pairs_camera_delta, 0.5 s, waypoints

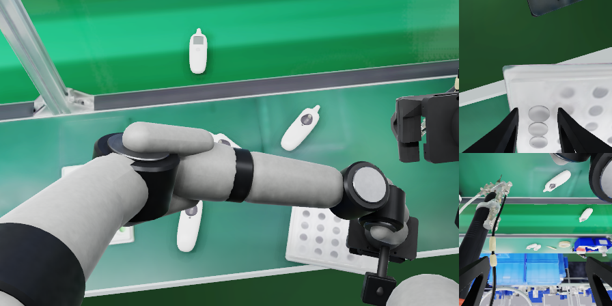R 237 -38 576, -7 -13 99, -99 11 -6, 89. L 232 156 836, 0 41 91, -98 -19 9, 36. Camera 860, 0 -45 -89

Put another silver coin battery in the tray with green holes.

R: grip=-1 | L: position x=+2 y=+1 z=+0 rotation rx=+0.0 ry=+0.3 rz=+0.2 grip=-21
